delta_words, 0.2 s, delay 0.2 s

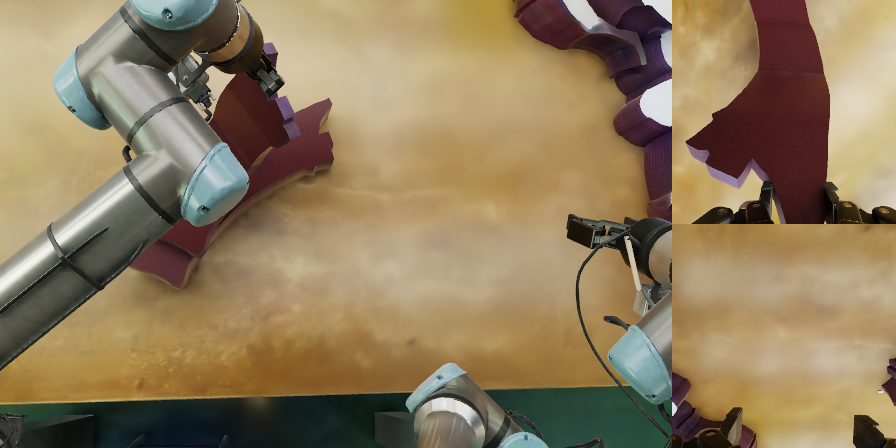R 523 818 229, -1 88 48, -100 -2 0, 87. L 13 793 431, 30 92 26, -65 0 76, 42. Camera 1236, 15 96 25, 99 -15 0

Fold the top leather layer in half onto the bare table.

R open 1 L left 35 up 136 near 45 tipaway 7 ccw 1 tipright 8 close 37
